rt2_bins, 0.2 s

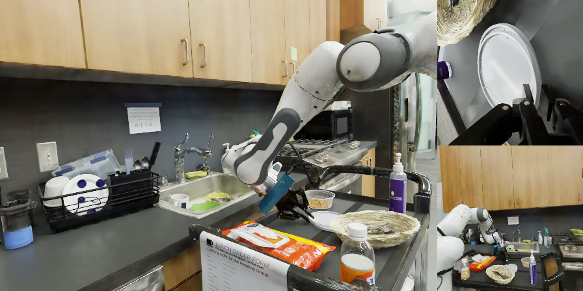R 556 47 21, -38 -65 -65, 33 56 -76, 15. Camera -110 636 377, 92 -39 -12, -39 -92 -6

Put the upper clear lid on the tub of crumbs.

0 133 126 138 128 129 128 254
